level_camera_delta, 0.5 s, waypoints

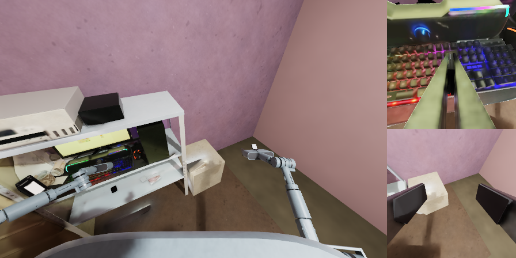R 404 690 641, -1 59 81, 100 -2 3, 88. L -647 787 574, -21 71 67, 95 -1 31, 0. Base. Camera 846, 0 61 79, 100 0 0

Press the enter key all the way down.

L504504503500500500500 B500500500
